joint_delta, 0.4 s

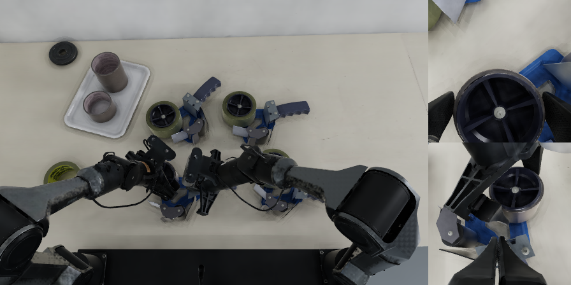R joints 47 102 -47 79 28 -97, 192 49 81, 1 65 -76, 97 -20 -16, 2. L joints -34 93 -33 -10 15 20, 234 133 40, 24 -22 -95, -69 -73 0, 97. Camera -4 -14 850, 38 1 -93, -2 -100 -1

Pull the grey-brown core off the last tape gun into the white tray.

R498505507486502510501 L499500505505500491475
